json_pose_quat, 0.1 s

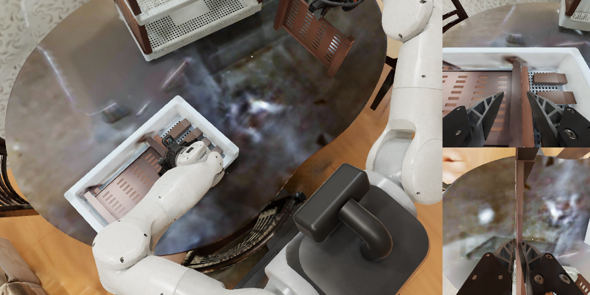R 450 -548 253, 7 4 -100, 5 100 4, 3. L 485 37 85, 62 2 -79, 3 -100 0, 43. Camera 72 218 1209, 27 -26 -93, -70 -72 0
{"right": {"position": [0.450, -0.548, 0.253], "rotation": [0.035, 0.024, 0.999, 0.019], "gripper": 0.003}, "left": {"position": [0.485, 0.037, 0.085], "rotation": [0.008, -0.945, -0.014, -0.326], "gripper": 0.043}}

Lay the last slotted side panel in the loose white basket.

{"right": {"gripper": 0.000}, "left": {"position": [0.487, 0.047, 0.087], "rotation": [0.011, -0.945, -0.023, -0.326]}}
